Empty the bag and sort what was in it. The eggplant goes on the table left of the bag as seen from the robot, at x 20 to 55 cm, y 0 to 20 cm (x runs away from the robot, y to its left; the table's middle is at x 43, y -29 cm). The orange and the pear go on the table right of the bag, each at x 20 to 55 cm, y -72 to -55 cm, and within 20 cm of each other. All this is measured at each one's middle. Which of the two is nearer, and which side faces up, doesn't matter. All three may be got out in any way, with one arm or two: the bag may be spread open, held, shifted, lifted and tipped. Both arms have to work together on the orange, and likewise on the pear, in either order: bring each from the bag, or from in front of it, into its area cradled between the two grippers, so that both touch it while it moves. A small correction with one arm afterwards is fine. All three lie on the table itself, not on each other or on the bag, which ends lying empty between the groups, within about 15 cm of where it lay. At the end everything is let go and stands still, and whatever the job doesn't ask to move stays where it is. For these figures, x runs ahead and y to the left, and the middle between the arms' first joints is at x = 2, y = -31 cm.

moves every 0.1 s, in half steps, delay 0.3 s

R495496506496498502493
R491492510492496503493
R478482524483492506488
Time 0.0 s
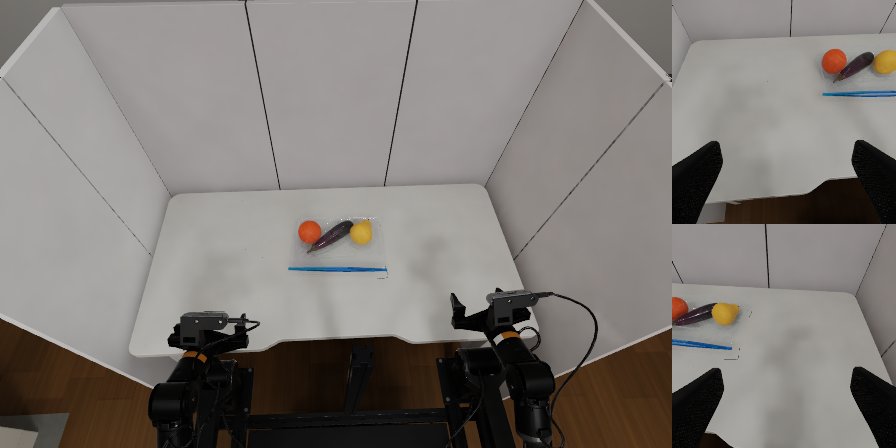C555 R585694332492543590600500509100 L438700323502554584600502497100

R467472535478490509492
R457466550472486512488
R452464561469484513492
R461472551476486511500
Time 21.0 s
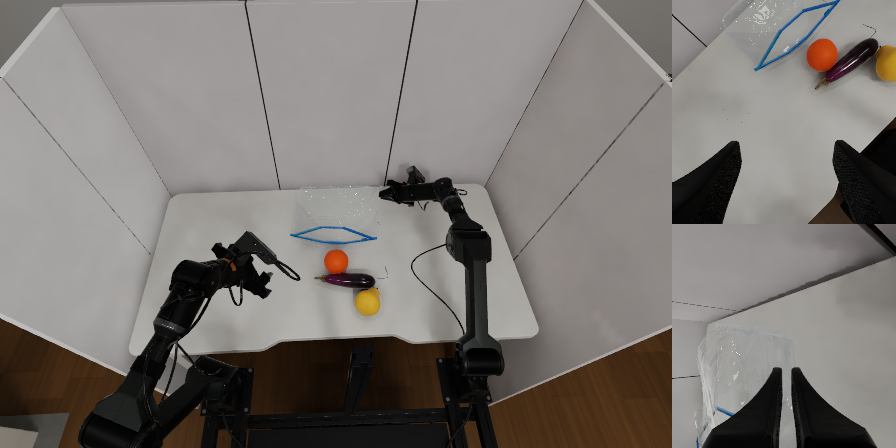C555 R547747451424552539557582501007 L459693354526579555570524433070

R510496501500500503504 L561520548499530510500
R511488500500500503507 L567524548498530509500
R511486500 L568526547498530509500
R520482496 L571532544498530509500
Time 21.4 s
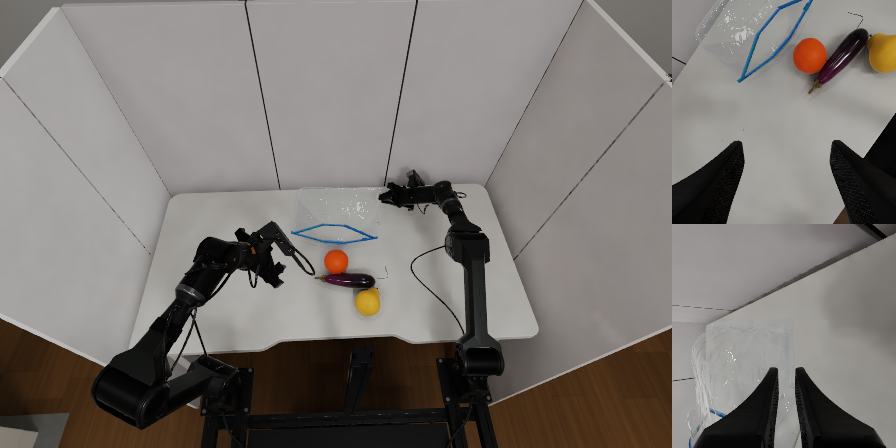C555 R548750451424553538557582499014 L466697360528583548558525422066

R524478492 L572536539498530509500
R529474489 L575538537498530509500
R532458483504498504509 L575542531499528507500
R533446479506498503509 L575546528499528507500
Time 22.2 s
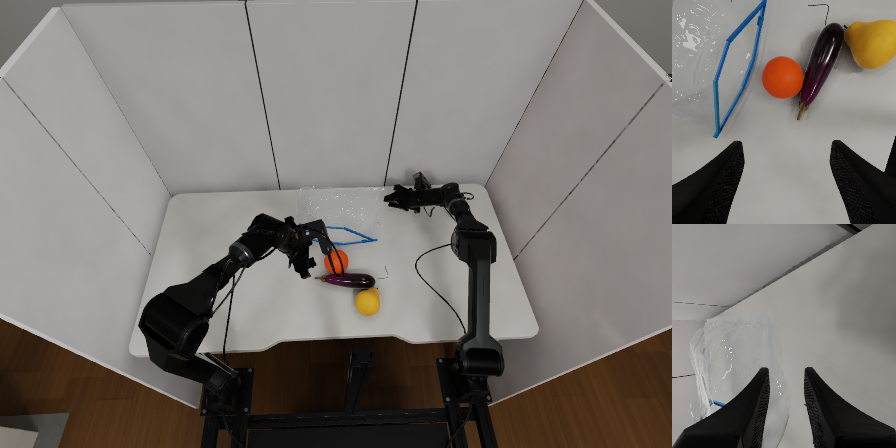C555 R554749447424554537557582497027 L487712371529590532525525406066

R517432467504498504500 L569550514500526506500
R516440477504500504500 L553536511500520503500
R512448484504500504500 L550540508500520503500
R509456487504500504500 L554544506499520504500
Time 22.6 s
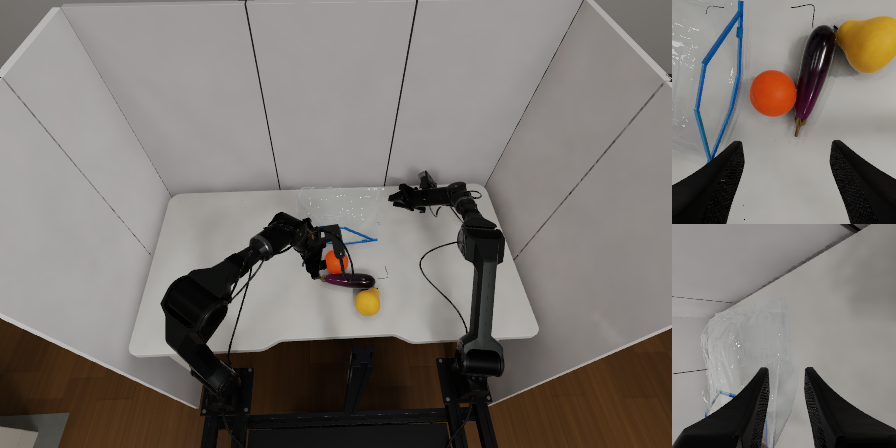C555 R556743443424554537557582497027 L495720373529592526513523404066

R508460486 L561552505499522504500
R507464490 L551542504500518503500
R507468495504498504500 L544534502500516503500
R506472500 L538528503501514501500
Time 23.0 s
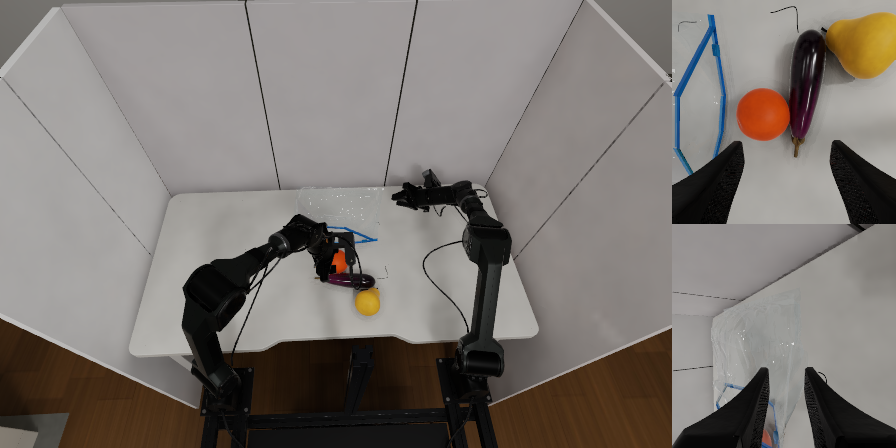C555 R558738440424554537557582498027 L502729374528594521500522402066

R504474498 L537524501501512501500
R504474501 L531522502500512500500
R504474501 L527516503500510500500
R504474501 L521512503501508499500
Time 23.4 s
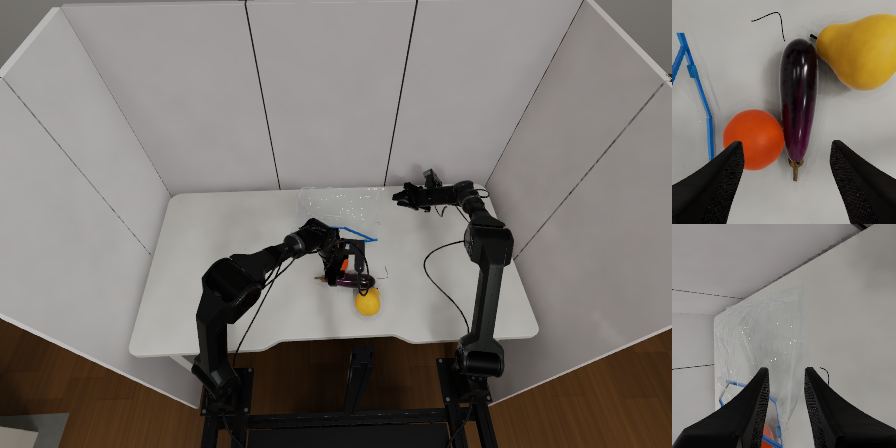C555 R558737439424554537557582498027 L508736373526595517491520403066

R504474501 L520508502501506499500
R504476501 L521508501
R504478501 L523508502501506499500
R503482503 L523510502
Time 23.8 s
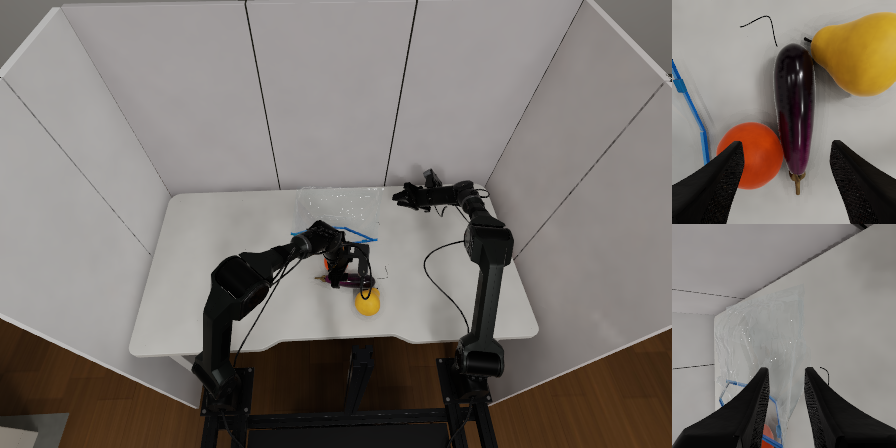C555 R558737439424553537557582498027 L511739373526595515485520403066

R500486503 L519506503
R500488503 L514500502
R500488503 L511496502
R500488503 L510496504
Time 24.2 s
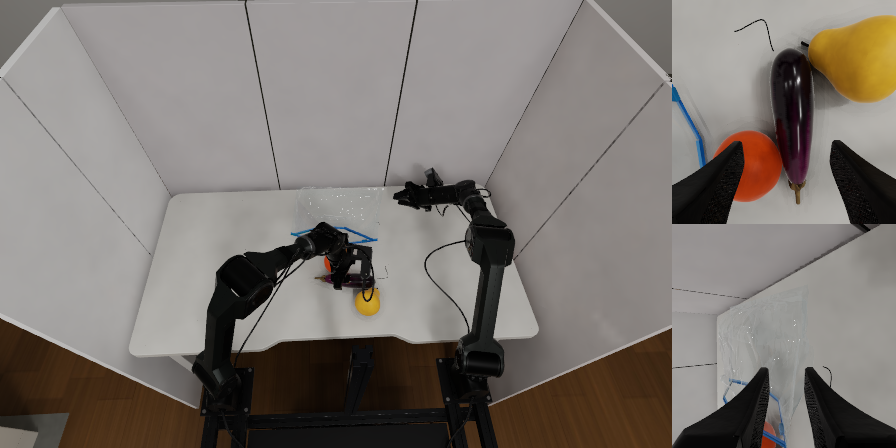C555 R559736439424553537556583499027 L512742373525596514483519403066

R500488503 L510496504
R500490503 L510494504
R501492501 L510496504
L510496504
L510496504
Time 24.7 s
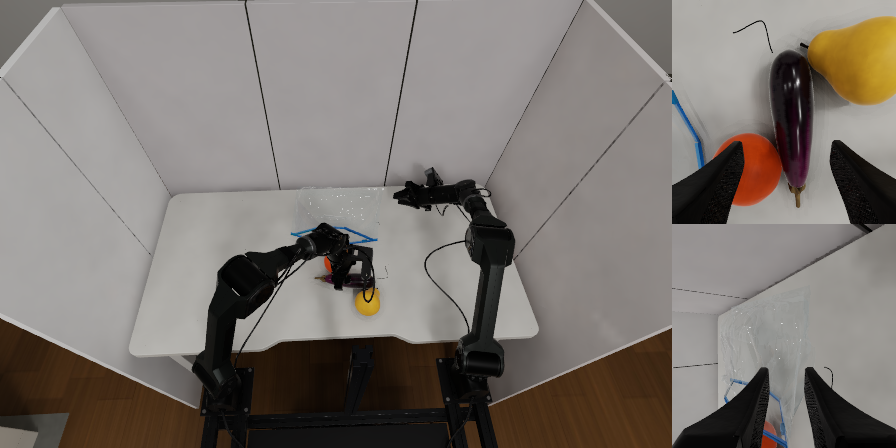C555 R558735439423552538556583499027 L513742373525596514483519403066

L510496504
L509494502
L507496501
L506498500
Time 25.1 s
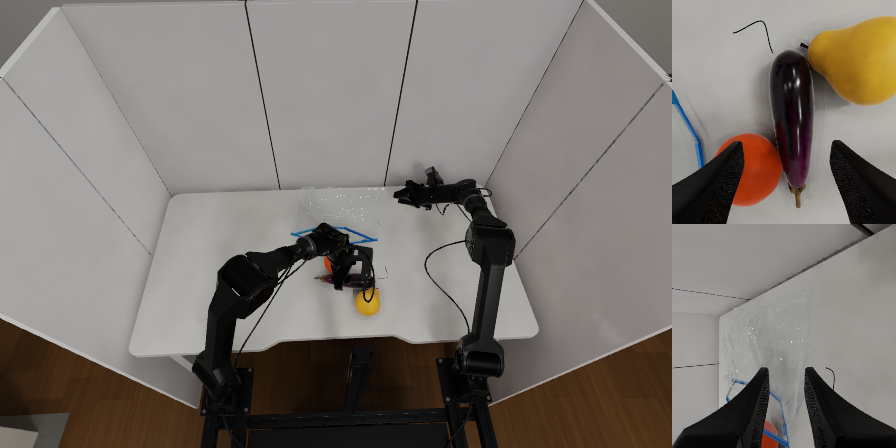C555 R559734439423552538556583500027 L513742373525596514483519403066

L504498501
L504498501
L504498501
L504498501
hold
L506508500
L510518501
L518544501
L527564500
L527574500
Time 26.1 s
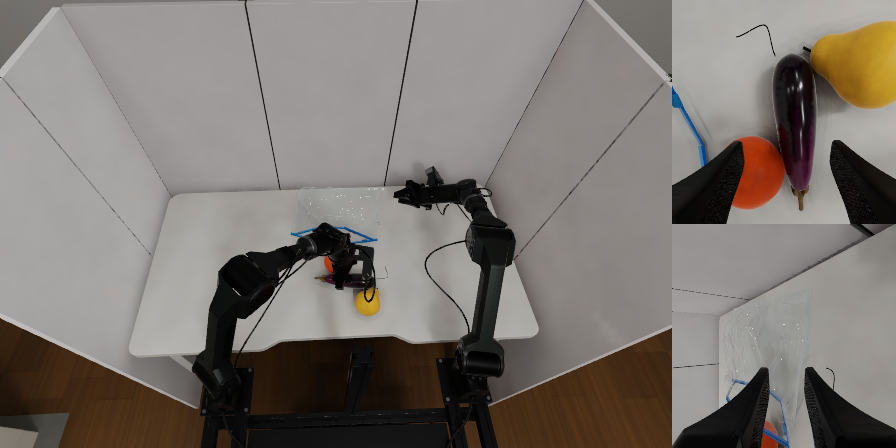C555 R559734439423552538556583500027 L514743373526595515482520404066

L524576500
L517564499499498499495
L510554498499498499495
L504536498500498500490
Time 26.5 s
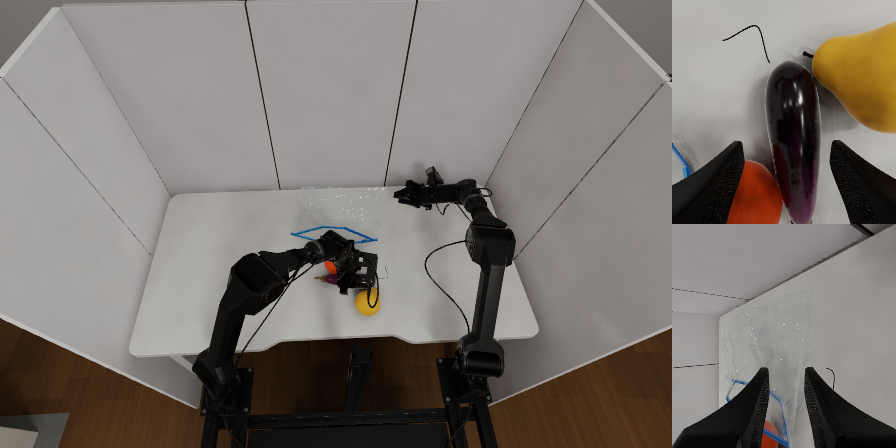C555 R559734439423552538556583500027 L518753373526595515481520404066

L501524499500498500490
L498514496500498500490
L496510496499498501490
L494508495499498501490
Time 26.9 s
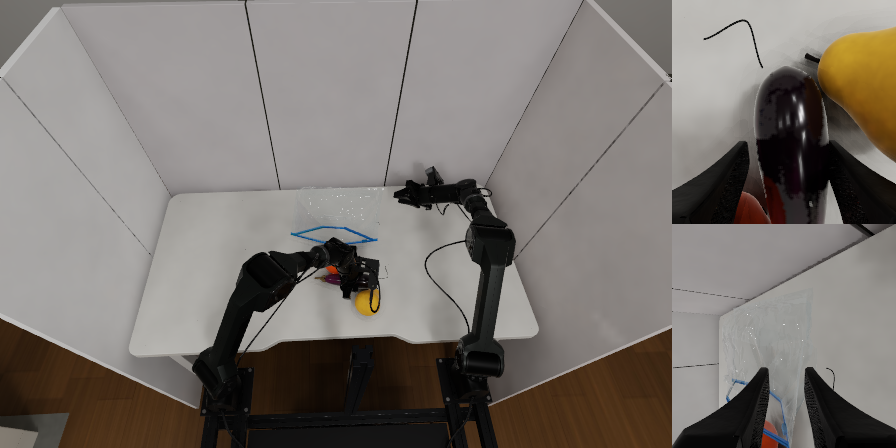C555 R559734439423552538556583500027 L520761374527595515482521404056

L494508495499498501490
L494508495499498501490
L493508493499498501495
L493508493497498503495
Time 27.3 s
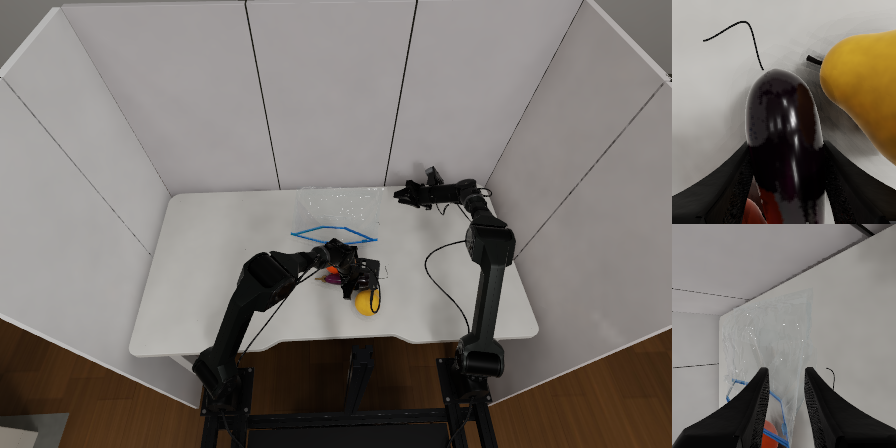C555 R559734439423552538556583500027 L520761374527595516482521404048

L493508493497498503495
L493508493497498503505
L493508493
L493508493
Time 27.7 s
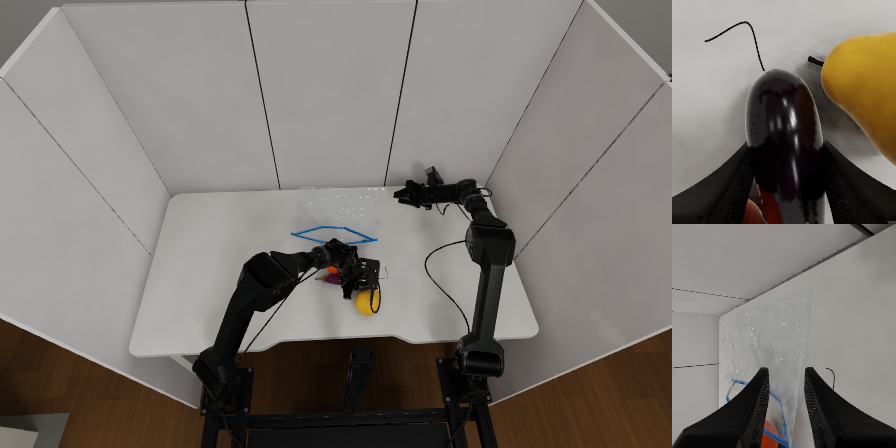C555 R559734439423552538556583500027 L520761374527595516482521404047

L493508493
L494502492
L493498493
L493476493
L493454493
L496422496
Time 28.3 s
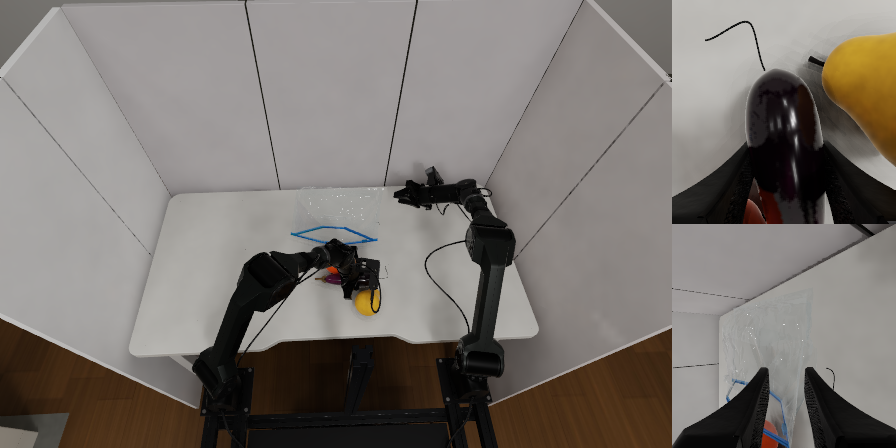C555 R559734439423552538556583500027 L520761374527595516483521404047

L500398500
L504388504
L504390504
L503414503
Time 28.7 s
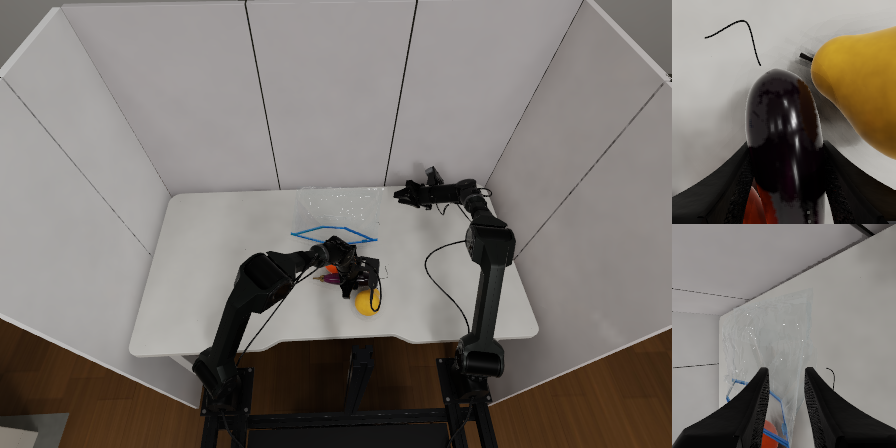C555 R559734439423552538556583500027 L519754373525596514482518403047

L500434503
L500456503
L500470503
L502478504
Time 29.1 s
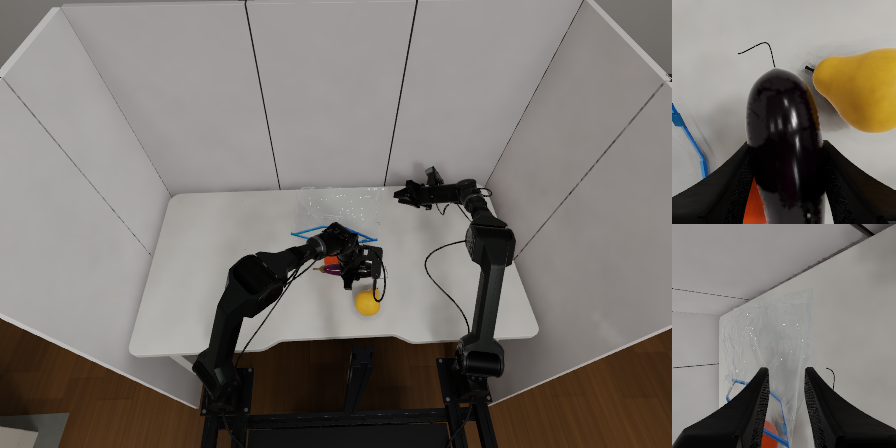C555 R559734439423552538556583500027 L519742373525596514482519403047

L502480504
L503480506
L503480506
L503480506
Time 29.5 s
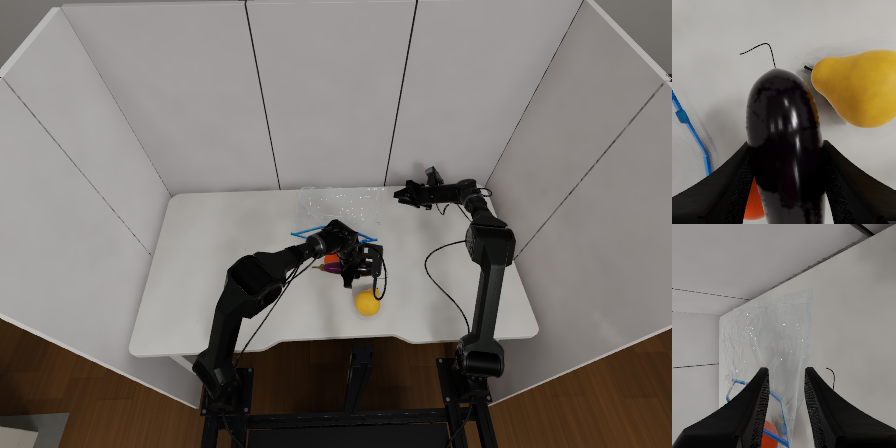C555 R559734439423552538556583500027 L519740373525596514482518403047

L502480504
L502480504
L502482504
L502484504
L502486504
L502486504
L502486504
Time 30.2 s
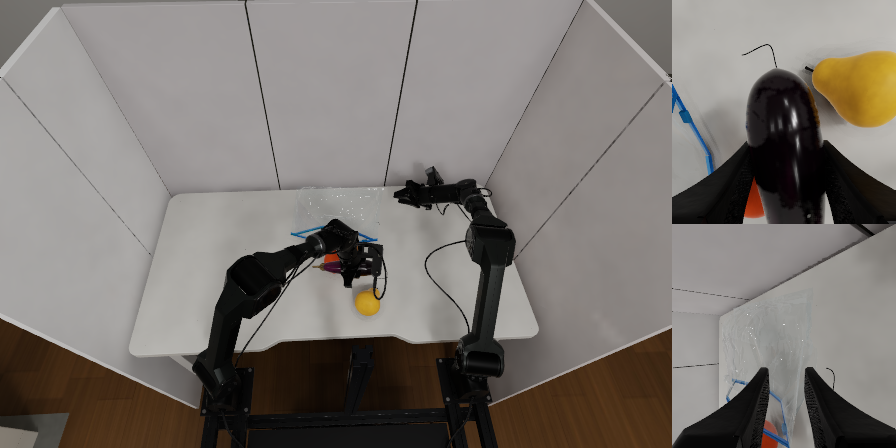C555 R559734439423552538556583500027 L519739373525596514482519403047

L500488503
L501488501
L500488503
L500488503
L501488501
L501488501
L500488503
L501488501
R496502496496502502500 L486488506
R491502495493504502500 L471488508501496499500
R484504488485508502506 L443490515501492499500
R477506484479510502506 L422494520501488499500
R477508484479510502500 L425494523503490497500
R474512481477510501500 L425494523501490496500
R472514477475512501500 L423492522501488496500
